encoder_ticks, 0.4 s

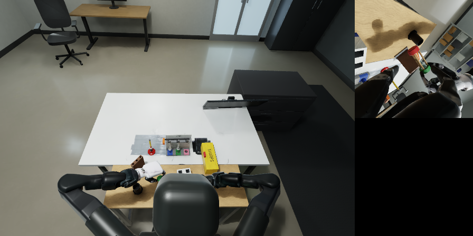R joints -70 -52 91 -21 -53 -5 -47, 276 2 208, 16 82 -55, -55 54 64, 55, tips 4 88 179, 5 159 194, -8 97 125, -27 96 127, -46 98 126. L joints -83 71 -89 -42 5 16 -5, 321 123 206, -21 -36 -91, 53 -83 20, 34, tips 37 95 157, 40 152 167, 39 104 106, 57 107 99, 74 111 95. Camera -47 37 1144, 66 0 -75, 3 -100 3
1257,1453,3086,1807,1440,1995,1516,55,4,88,179,5,159,194,-8,97,125,-27,96,127,-46,98,126,1102,2854,1030,1573,2106,2230,1990,34,37,95,157,40,152,167,39,104,106,57,107,99,74,111,95

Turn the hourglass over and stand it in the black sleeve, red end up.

1257,1453,3087,1807,1440,1996,1515,60,4,88,179,5,159,194,-8,97,125,-27,96,127,-46,98,126,1154,2805,1081,1657,1921,2187,2009,24,37,94,157,40,152,167,38,104,105,57,107,99,74,111,95
